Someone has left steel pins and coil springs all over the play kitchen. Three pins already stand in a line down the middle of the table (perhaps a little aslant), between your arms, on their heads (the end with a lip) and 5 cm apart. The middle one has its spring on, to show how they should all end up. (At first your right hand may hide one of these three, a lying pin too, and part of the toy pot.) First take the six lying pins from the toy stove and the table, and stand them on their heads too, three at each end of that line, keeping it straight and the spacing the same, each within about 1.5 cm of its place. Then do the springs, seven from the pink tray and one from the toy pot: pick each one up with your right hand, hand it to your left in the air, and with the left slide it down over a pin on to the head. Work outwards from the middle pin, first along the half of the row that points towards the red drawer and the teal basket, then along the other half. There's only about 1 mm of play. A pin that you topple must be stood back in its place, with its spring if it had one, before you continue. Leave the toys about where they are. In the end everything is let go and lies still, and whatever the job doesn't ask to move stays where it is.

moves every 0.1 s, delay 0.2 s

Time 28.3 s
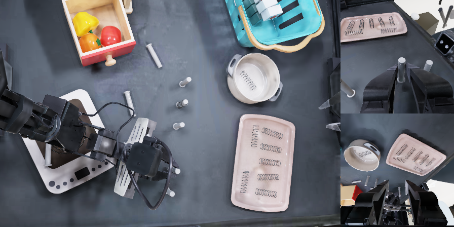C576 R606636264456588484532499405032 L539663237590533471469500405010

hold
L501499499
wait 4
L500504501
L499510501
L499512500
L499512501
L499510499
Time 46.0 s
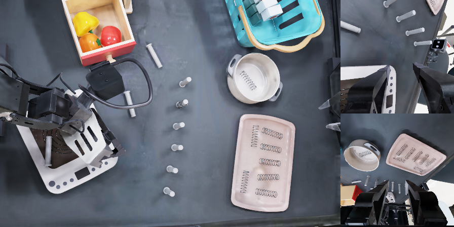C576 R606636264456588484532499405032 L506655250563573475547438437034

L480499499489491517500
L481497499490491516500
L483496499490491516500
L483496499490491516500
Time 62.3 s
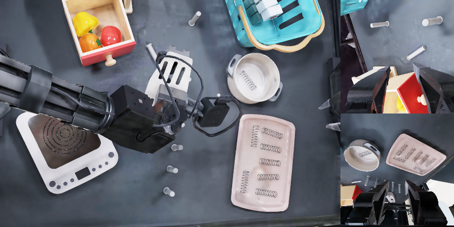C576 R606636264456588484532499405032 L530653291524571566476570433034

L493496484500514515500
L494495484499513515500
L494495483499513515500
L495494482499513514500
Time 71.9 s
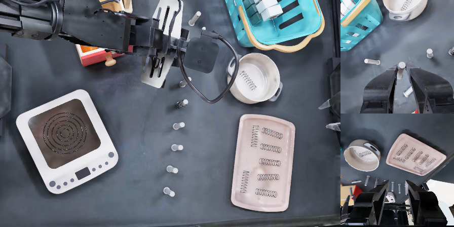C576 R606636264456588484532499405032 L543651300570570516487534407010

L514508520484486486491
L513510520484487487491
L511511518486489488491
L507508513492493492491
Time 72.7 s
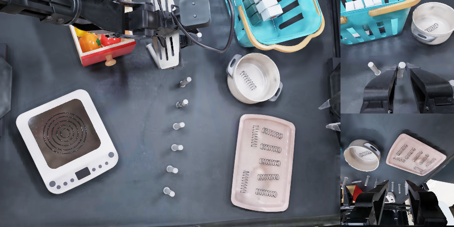C576 R606636264456588484532499405032 L550658308582555516516505401010

L501506507498498498491
L500506507499498499491
L500507506499498500491
L500507505
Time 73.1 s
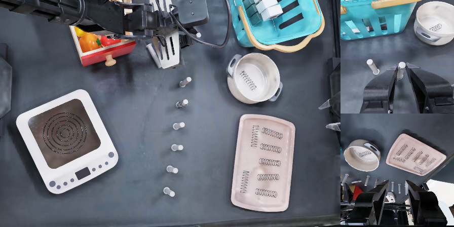C576 R606636264456588484532499405032 L551661309582555516518501402010

L500505506500499501491
L500501506
L501498505
L502497506
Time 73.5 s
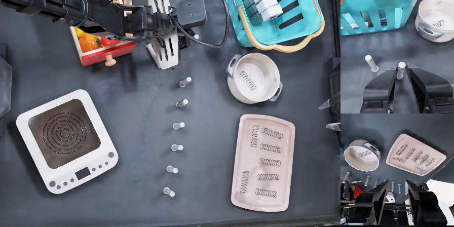C576 R606636264456588484532499405032 L550664309581557515519500402010

L502497506
L502498505
L502497503
L501498501
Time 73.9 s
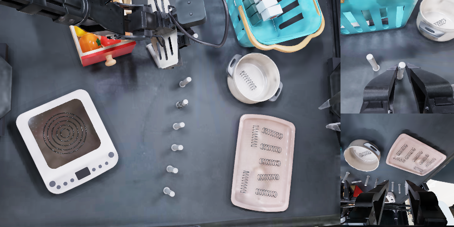C576 R606636264456588484532499405032 L550664310581556516519500402010

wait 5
L500503498
L499507496
L500510496
L499512495
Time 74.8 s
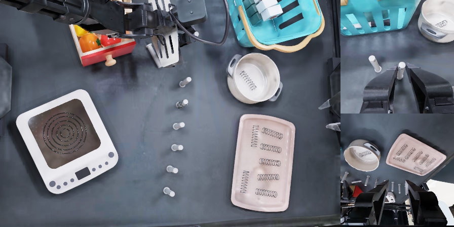C576 R606636264456588484532499405032 L551664311581556517520501402010

L497512495
L497510495
L497508495
L497506495
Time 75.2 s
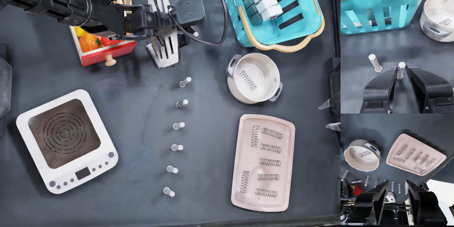C576 R606636264456588484532499405032 L551666311582555517520501402010

L496508495499500501524
L496507495499501502524
L496507494499501502519
L497505495
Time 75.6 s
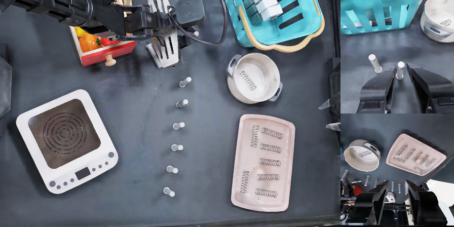C576 R606636264456588484532499405032 L551666311582555518521501402030

L498504496
L499502497
hold
L497492499
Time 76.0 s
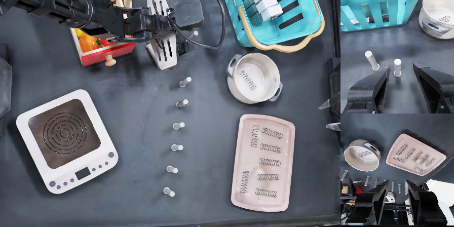C576 R606636264456588484532499405032 L551668310581556517520501402034

L494483499
L493471499502501499500
L492466500505501499500
L492472499508504503500
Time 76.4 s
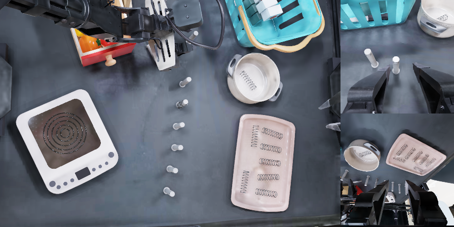C576 R606636264456588484532499405032 L549664309581557516519500402034

L491480497510506509500
L491489497512508514500
L495491497513509515500
L498492498513510515500
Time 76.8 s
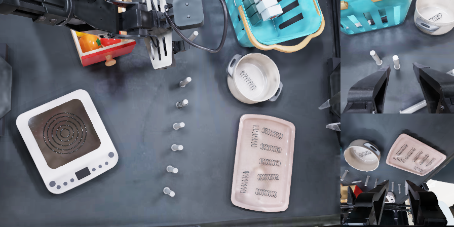C576 R606636264456588484532499405032 L544659308575564517513511401034

L498493499513510515500
L499492498511509516500
L499493497510509516500
L499493497510509516500
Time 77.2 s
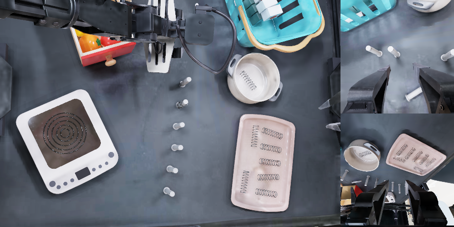C576 R606636264456588484532499405032 L541660306561577519496527404034

L498494498510509517500
L497496498510510518500
L497497498509510518500
L498497498508509518500
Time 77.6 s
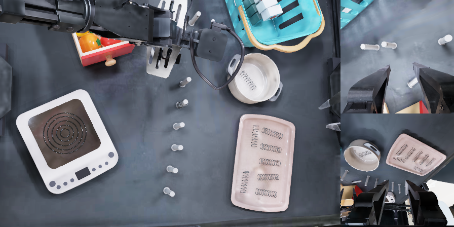C576 R606636264456588484532499405032 L539660305544587521478534409034

L498497498508509518500
L498497498508509518500
L497497498508510519500
L497496498508509519500
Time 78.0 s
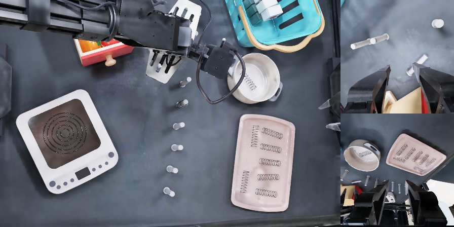C576 R606636264456588484532499405032 L536661303525594525459533415034

L497496498507509519500
L497496497507508519500
L497496497506508520500
L497496497506507520500
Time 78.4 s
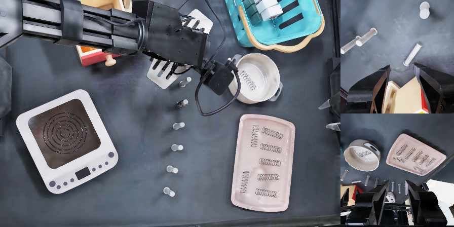C576 R606636264456588484532499405032 L533662302503595530442526423034

L497496498506506520500
L497496498505506518500
L497497498504505517500
L498501499503504514500
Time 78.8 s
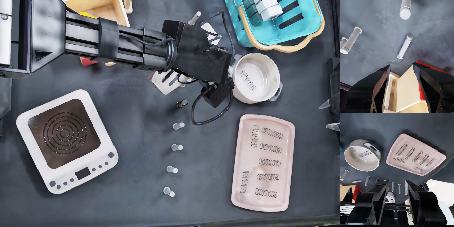C576 R606636264456588484532499405032 L530664300482592536430513430034

L500503500502502510500
L501503500502501507500
L502502500501501504500
L504502501501501502500
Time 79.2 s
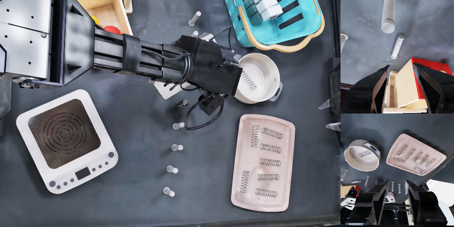C576 R606636264456588484532499405032 L529666299469587538426503433034

L504502502501501502500
L504502501
L504499501
L505496501
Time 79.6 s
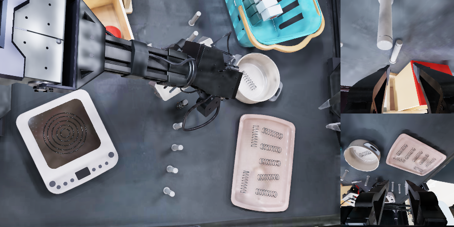C576 R606636264456588484532499405032 L528669299466586539426500433034

L505495501
L505495501
L504495501
L502496501
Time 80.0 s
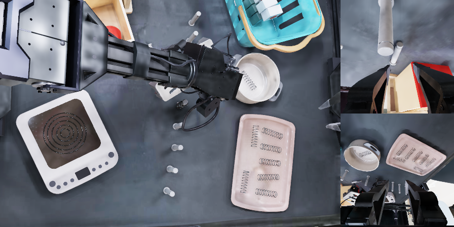C576 R606636264456588484532499405032 L529669299466586539425501433034

L501498501
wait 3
L501507499497495498500
L501515498495490496500
L500519499496492497500
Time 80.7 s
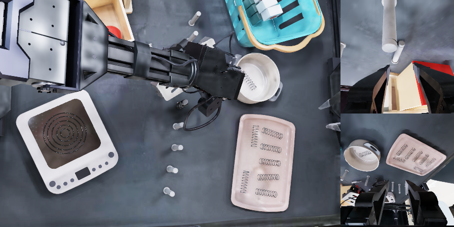C576 R606636264456588484532499405032 L530669299466586538426501433034

L500520503498495499500
L498518503500497500500
L498516502
L497513502
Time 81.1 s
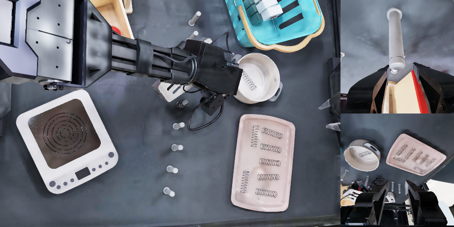C576 R606636264456588484532499405032 L531674298467588534429501429034

L495512503
L494509502
L494507502
L494506502500498502467
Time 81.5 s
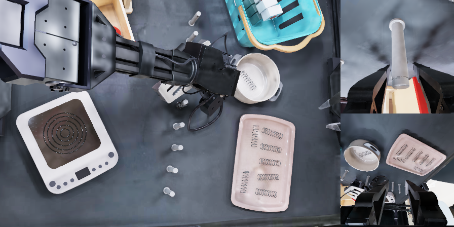C576 R606636264456588484532499405032 L531677298468589534430502429034

L494506502500498502467
L494506502500498502480
L495505502500498501491
L495505502500499501491
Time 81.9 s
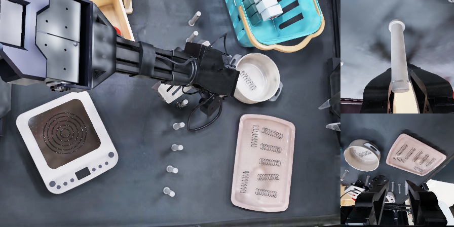C576 R606636264456588484532499405032 L531677298468588534430501429010

L495505502500499501491
L497501504
L499498505
L500490507
L502482508
L504471506499498497491
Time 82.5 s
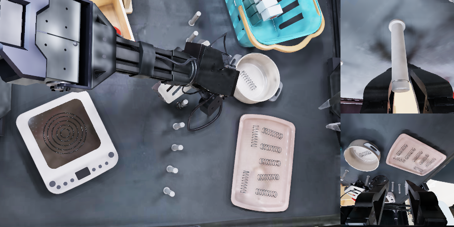C576 R606636264456588484532499405032 L530676299466588533430501428010

L507463503498497492491
L508462501496494486491
L507466501495493483491
L505472501494491480491
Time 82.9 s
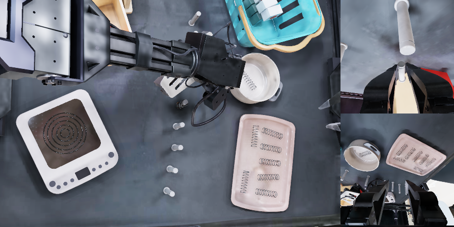C576 R606636264456588484532499405032 L531668300470590531433503426010

L504476501493490479491
L504477501493490479491
L504477500493490479491
L504478500493490479491
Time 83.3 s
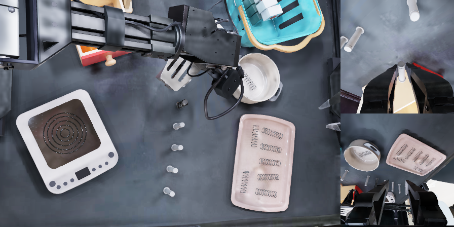C576 R606636264456588484532499405032 L533660300490597523443513419010

L504479500493489479491
L505479500493489478491
L505480500493490479491
L507481500493490479491
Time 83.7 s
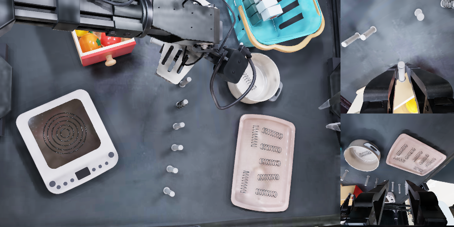C576 R606636264456588484532499405032 L534653300512598516458519412010

L508484499493490479491
L513489498493489479491
L516492497493489478491
L518496497493490479491
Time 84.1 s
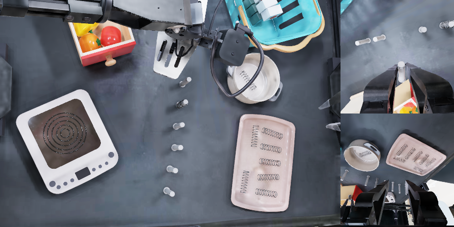C576 R606636264456588484532499405032 L537647299535593511473521406010

L518497498493490479491
L516501499493490479491
L515504499493490478491
L511509500494489479491
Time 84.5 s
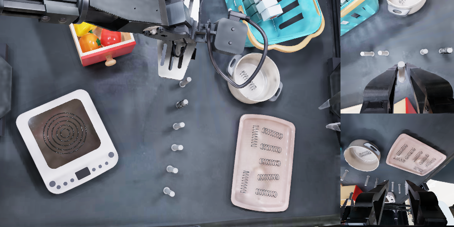C576 R606636264456588484532499405032 L543647298555583510490519402010

L509511501494489479491
L507513500494491479491
L506516498494492479491
L505520499494491481491
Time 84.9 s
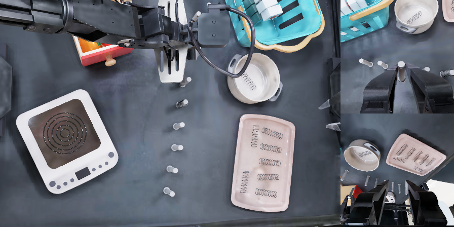C576 R606636264456588484532499405032 L547650298574566513507512401010

L504521501494490482491
L502521498496493486491
L501519497497496491491
L500516497498498494491
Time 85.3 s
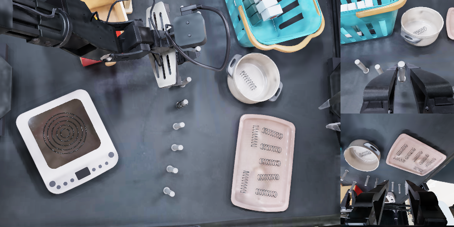C576 R606636264456588484532499405032 L549656299585549519520504402010

L499514498499498496491
L499513497
L499512495
L498513496
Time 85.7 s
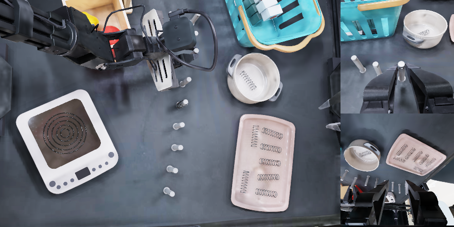C576 R606636264456588484532499405032 L549660300587544521523501403010

L497513497499500500491
L498510496
L499507496
L498506496
